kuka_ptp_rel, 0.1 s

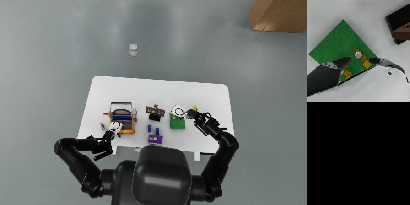R joints 67 -30 -10 63 -110 -3 17, 450 -156 70, -10 15 -98, 62 78 6, 33, tips -19 115 201, -19 172 220, -32 110 174, -53 115 167, -72 125 156. L joints -49 43 16 -100 87 24 42, 327 234 44, -7 -37 -93, 100 -2 -7, 19, tips 30 115 189, 33 172 200, 39 126 148, 60 131 142, 82 134 135. Camera 37 5 1247, 41 0 -91, 4 -100 1

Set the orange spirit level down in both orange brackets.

R: GRIP(37.9)
L: PTP_REL {A1 0.12, A2 -0.05, A3 0.00, A4 0.12, A5 0.37, A6 0.40, A7 0.02}
L: GRIP(32.0)
L: SET_thumb({thumb_x -0.1, thumb_y -1.0, thumb_z 0.1})
